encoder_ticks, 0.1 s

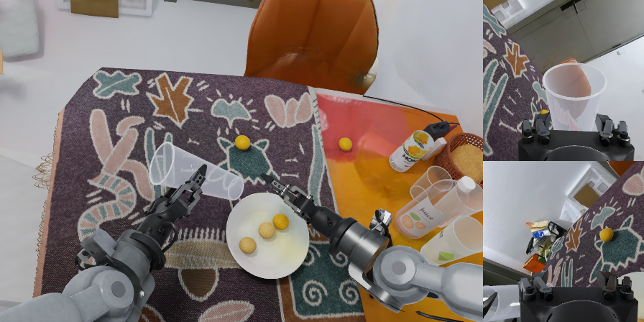R joints -27 36 -55 93 119 22 -9, 532 -98 134, 77 54 -34, 6 -59 -81, 75. L joints 25 -41 58 -90 -123 -27 16, 528 69 177, 83 -53 -17, -10 -45 89, 68. Camera 148 203 868, 49 -28 -83, -14 -96 24
1737,2452,1419,3102,3403,2298,1950,75,2331,1580,2706,1027,651,1736,2227,68

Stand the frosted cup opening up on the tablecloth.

1809,2479,1407,3072,3291,2225,2082,75,2269,1607,2765,985,783,1723,2085,62
